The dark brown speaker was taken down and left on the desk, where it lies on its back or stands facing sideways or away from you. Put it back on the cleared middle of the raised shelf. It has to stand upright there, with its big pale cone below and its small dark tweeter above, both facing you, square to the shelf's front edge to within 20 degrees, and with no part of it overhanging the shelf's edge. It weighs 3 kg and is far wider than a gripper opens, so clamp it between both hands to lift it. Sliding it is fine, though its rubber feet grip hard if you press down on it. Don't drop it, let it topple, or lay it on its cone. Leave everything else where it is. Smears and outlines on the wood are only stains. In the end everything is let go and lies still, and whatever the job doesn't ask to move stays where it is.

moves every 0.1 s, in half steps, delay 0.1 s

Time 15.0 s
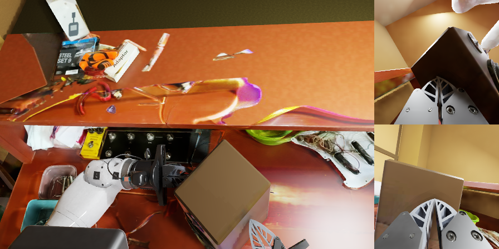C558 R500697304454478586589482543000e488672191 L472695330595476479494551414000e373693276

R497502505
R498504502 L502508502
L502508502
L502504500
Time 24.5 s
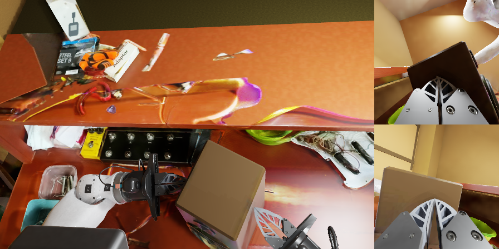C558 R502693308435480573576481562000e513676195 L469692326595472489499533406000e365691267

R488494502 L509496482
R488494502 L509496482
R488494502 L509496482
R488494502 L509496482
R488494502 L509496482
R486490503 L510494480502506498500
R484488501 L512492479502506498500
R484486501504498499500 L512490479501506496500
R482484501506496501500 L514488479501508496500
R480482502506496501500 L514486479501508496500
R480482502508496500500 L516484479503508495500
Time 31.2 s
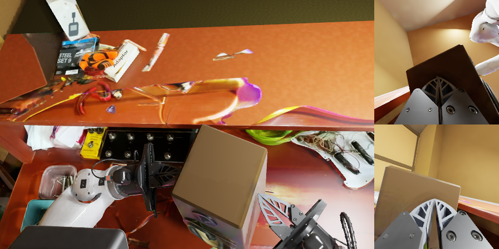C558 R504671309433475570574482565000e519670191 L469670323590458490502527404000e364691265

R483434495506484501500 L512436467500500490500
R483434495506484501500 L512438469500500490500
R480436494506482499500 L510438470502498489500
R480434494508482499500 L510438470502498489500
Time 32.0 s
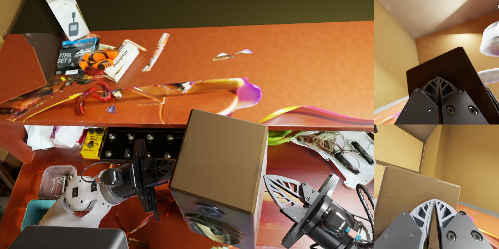C558 R507652310425474561566483573000e531667196 L470651320587450500513524404000e365692257

R478436492508482499500 L509440474500496492500
R480436492506482499500 L509440474502496491500
R480438494506482499500 L510440476502496491500
R481440496506480499500 L512442477503496493500
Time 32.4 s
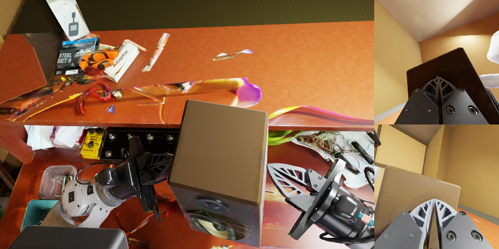C558 R508642311422473556561483577000e537667200 L471642319584446505520522404000e367693253

R482444499506480499500 L512444479503498493500
R484444501506482499500 L513446481503498495500
R485446505506482497500 L514448487503498495500
R485448509506482497500 L516450489503500495500
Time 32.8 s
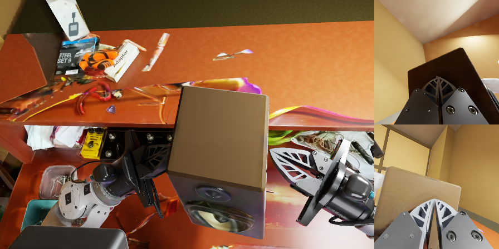C558 R509633314418473550556483581000e545665206 L472633319582444511526520406000e370694253

R486450513504484499500 L515452495504500497500
R485452515504484499500 L516454497504500499500
R484460513504484497500 L514460499506500499500e530510521
R484466511504486497500 L514464497e530510521
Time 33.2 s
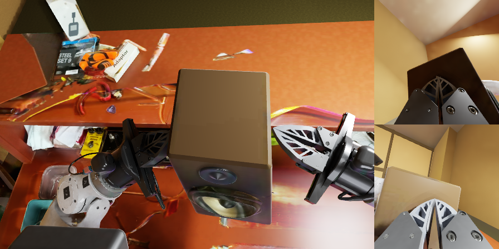C558 R511625320415473545550482585000e554662215 L474625323581443514530520407000e374696257

R480474502504488499500 L511474496
R479480496504490499500 L511482494502502500500
R478484490504490497500 L510490490
R477486486506490497500 L509494484
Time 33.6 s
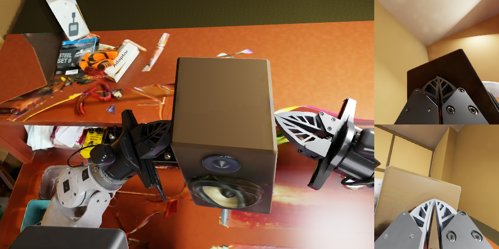C558 R511623323414473544549483585000e557660219 L474622325580442515531520407000e378697259

R477486484506492499500 L508494480504504501500
R476486482504492499500 L509494482504504501500
R476488482504492499500 L509496482
R476488482504492499500 L509496482
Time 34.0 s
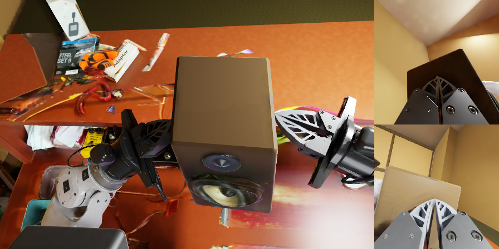C558 R512623323414473544549483585000e558660219 L474622325580442515532520407000e378697259

R476488482506490499500 L509496482
R477488484506490499500 L509496482
R477488484504490499500 L509496482
R476486482504492499500 L509496482
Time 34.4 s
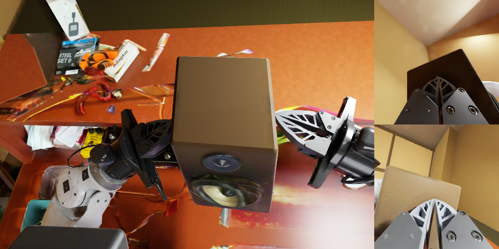C558 R512623323414473544549483585000e558660219 L474622325580442515532520407000e378697259

R476486482504492499500 L509496482
R477484486506490499500 L510494486
R478482490504490497500 L510490490
R480474500504490497500 L514484499
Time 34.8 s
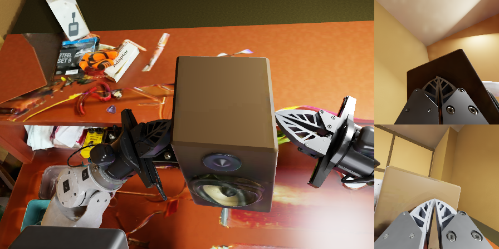C558 R512622324414473544549483585000e558659220 L474621325580442515532521407000e378697260

R481468508506490497500 L514480508502502502500
R483466519506488499500 L516476519503502504500
R483466528506488499500 L517474527
R484470532506490497500 L517476533503502504500
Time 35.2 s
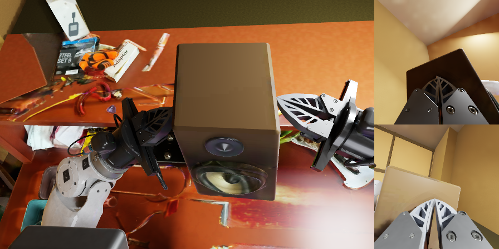C558 R513618331414472542548483586000e563654227 L476618332581443515532521408000e381697267

R482474532505490495500 L516480532503502506500
R482480536504490497500 L517484533503502506500
R483482538504492497500 L519488533505504505500
R483486538503494495500 L518490531505506505500
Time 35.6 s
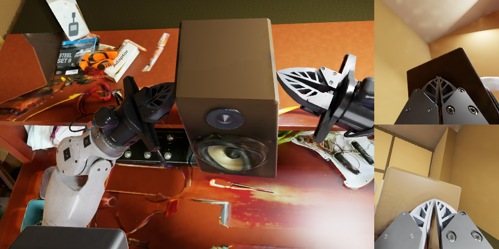C558 R514617340413472542547482586000e568645235 L477617341582446517533521408000e383696275

R482484536505494495500 L518488529503504506500e525490544
R480484536505494495500 L518486529503504506500e526490542
R481482538503494495500 L520486529505504505500
R481482538503494495500 L520486529505504505500
